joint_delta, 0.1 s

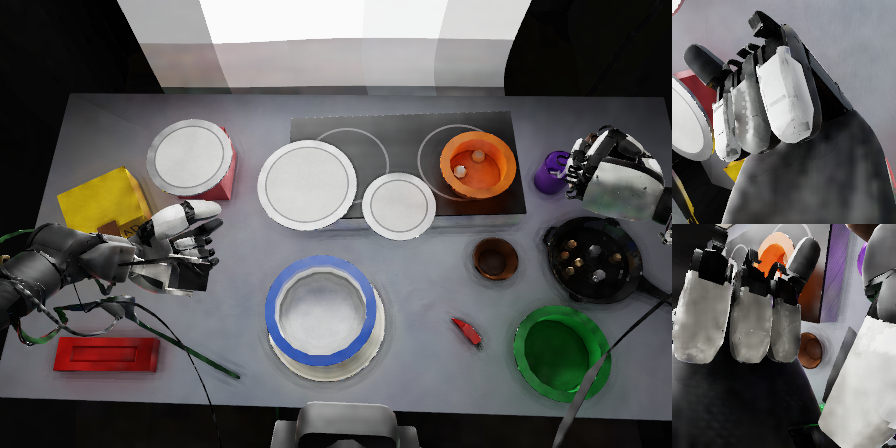R joints -74 -59 109 141 -85 89, 540 -379 177, 59 -4 -80, -5 -100 1, 37, tips 43 103 67, 46 40 74, 26 75 5, 39 74 -10, 51 73 -28. L joints 34 -41 61 -20 39 -74, 440 212 144, 81 -56 -16, -13 9 -99, 23, tips 19 -96 76, 19 -47 77, 18 -73 13, 35 -73 3, 51 -72 -7. Camera 150 -8 870, 36 4 -93, 2 -100 -4

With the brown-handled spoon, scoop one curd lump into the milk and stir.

R503474532499496501506t500500500i500500500 L500500500500500500506t500500500i500499500m500500500
